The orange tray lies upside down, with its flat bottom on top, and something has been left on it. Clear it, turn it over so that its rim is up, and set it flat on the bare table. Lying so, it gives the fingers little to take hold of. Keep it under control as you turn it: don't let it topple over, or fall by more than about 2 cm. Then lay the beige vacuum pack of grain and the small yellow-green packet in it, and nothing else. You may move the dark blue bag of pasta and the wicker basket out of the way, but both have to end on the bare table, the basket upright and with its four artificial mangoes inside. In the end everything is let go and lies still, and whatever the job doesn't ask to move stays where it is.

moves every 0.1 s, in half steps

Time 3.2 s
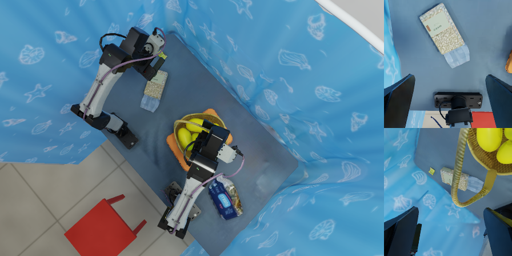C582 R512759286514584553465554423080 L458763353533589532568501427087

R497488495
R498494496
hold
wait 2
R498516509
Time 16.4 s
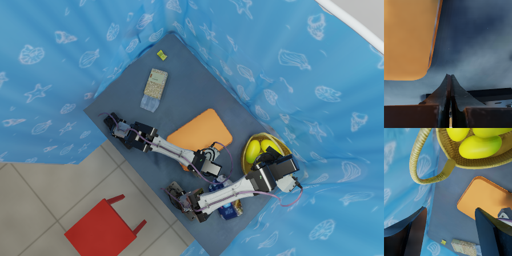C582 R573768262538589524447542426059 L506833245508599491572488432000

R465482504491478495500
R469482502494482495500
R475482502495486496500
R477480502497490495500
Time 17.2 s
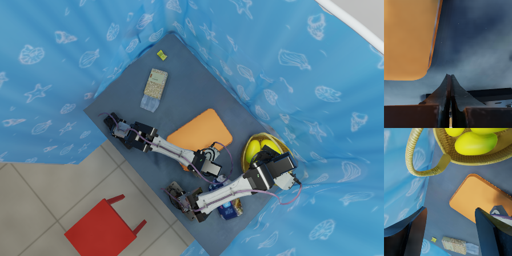C582 R570767262537590523453540422059 L506833245508599491572488432000

R489486501
R496494499
hold
R503504503
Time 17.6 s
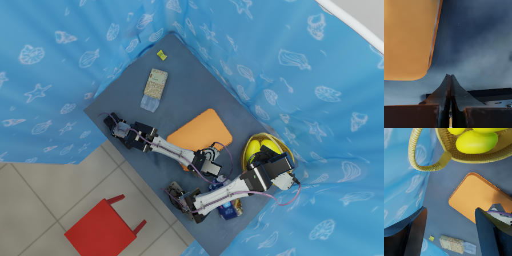C582 R569765262538589524455541421059 L506833245508599491572488432000

R503504503
R503504503
R503504503
R504504501
R504504501
R503504503
R504504501
R504504501
R503504503
R503504503
R503504503
R503504503
R503504500
R502504501
R502504501 L498504499
R502504501 L497508497498500499500
R502504501 L497514497
R503504500 L497520497
R503504500 L497524500
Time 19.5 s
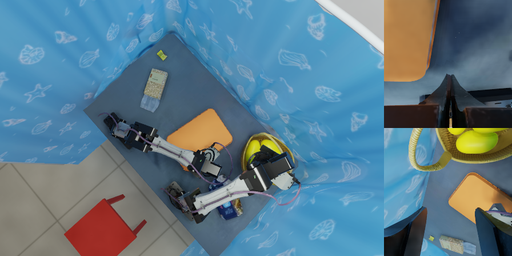C582 R569765262538589524455541421059 L506833245509599491572488432000

R502504501 L497528500
L497530500
L496532502
L493532502
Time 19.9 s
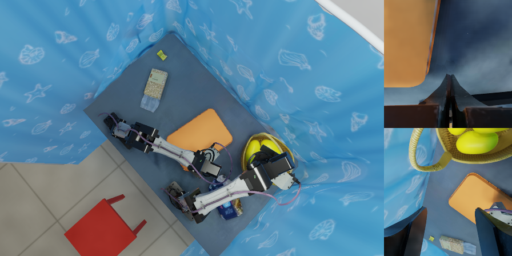C582 R569765262538589524455541421059 L506835245509599491572487432000

L496532502
L496532502
L496534502
L494534500
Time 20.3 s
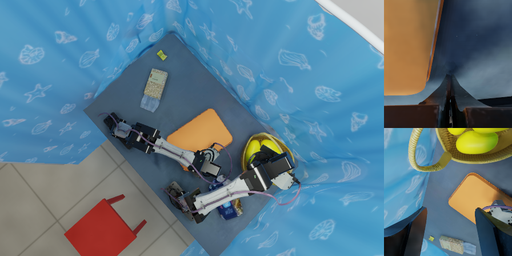C582 R569765262538589524455541421059 L506838245509599491572487432000

L496534502
L496534502
L500500500
L500500500500500500500
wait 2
L498498506
L494494513498498499500
L483494525498494499500
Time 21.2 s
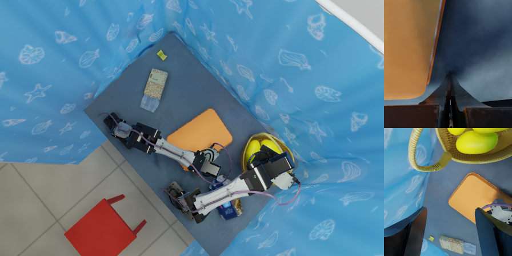C582 R569765262538589524455541421059 L506839245509599491572487432000

L476494537498492499500
L463494552500488500500
L459494562500486500500
L454494574503482500500
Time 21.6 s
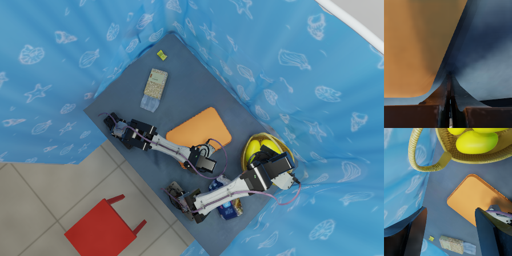C582 R569765262538589524455541421059 L501839250509599489575487435000

L452494580503482500500
L450492581503480497500
L452492583504480495500
L456492581504482495500
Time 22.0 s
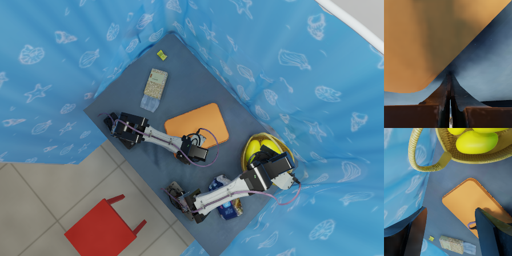C582 R569765262538589524455541421059 L492839260507599490581488442000

L464492575504482493500
L474492560504486493500
L477494551505490494500
L481494547505492494500
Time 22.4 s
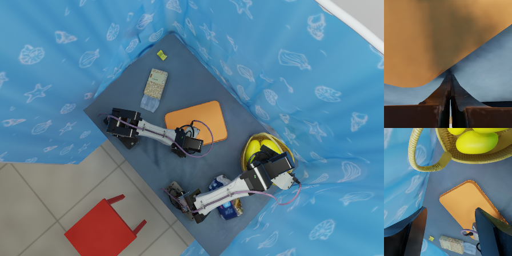C582 R569765262538589524455541421059 L487838267509599489584487448000

L479496545505492494500
L479498545507494495500
L481498540507496495500
L483500535508496497500
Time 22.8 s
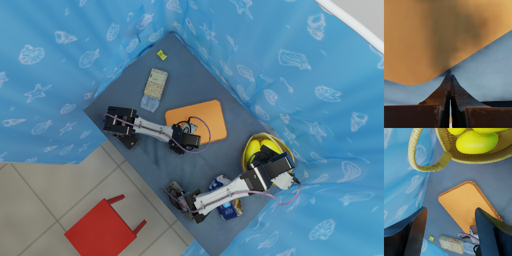C582 R569765262538589524455541421059 L486838270510599489586486451000

L481500537508496497500
L480500538508496497500
L477502541507496498500
L480502538507498498500
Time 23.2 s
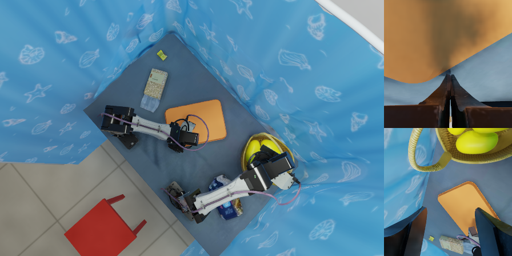C582 R569765262538589524455541421059 L484838272511599489587486453000

L484502531507500498500
L485502527510500498500
L486502525510500498500
L486502525510500498500
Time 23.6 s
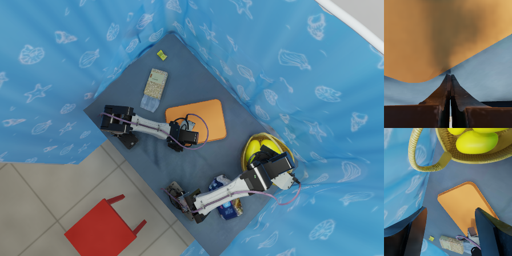C582 R569765262538589524455541421059 L484837273511599489587485453000

L486502525510500498500
L489502522507500498500
L494502516
L496502510
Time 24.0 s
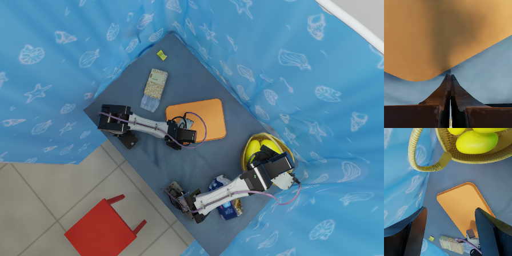C582 R569765262538589524455541421059 L482837276512599492587486453000

L499502504
hold
hold
hold
R492490525497494500500 L499470504498488496500
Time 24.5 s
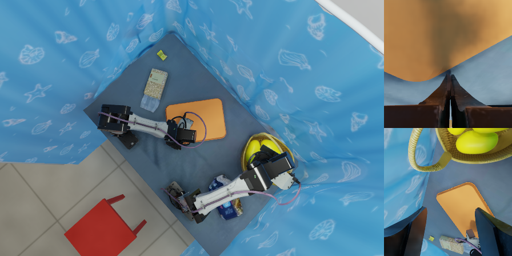C582 R569765262538589524455541420059 L482838276512599493587486453000

R482482551496486499500 L496440507497474492500
R479478551497486497500 L498436506495472490500
R472498547496486499500 L485446514494470492500
R469520539494490500500 L471466525493468496500
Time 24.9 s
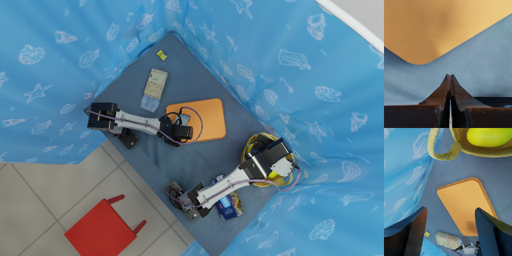C582 R566765272536589526463540416059 L482829280520598495590479462000

R471536549494488500500 L459474535491466498500
R479528540497492497500 L472476523491474498500
R488518545501492493500 L476482522491476495500
R492518549504492490500 L474494527491474495500
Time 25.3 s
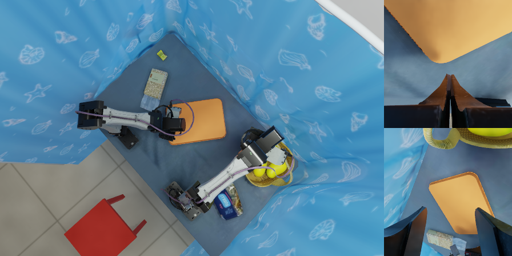C582 R562773279531592524467534412059 L477827285523597497593477473000

R486526559502488491500 L466498536490470494500
R489516546502490491500 L483492522491476492500
R492516549502490491500 L487492521491478489500
R495526551500490494500 L486498525491476486500
